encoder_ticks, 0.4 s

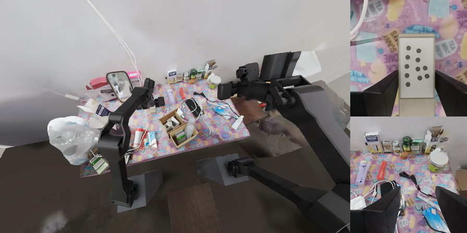R joints 0 70 75 -44 -1 -1, 353 -273 289, 78 3 -63, 3 -100 0, 41. L joints -20 132 107 -48 -6 -19, 486 121 30, 31 0 -95, -1 -100 -1, 38. Camera 87 28 631, 43 -8 -90, -20 -98 -1
2053,2840,2898,1548,2034,2039,41,1820,3546,3261,1500,1980,1836,38

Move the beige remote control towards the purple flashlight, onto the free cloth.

2053,2840,2898,1548,2034,2039,42,1823,3560,3266,1510,1982,1843,0
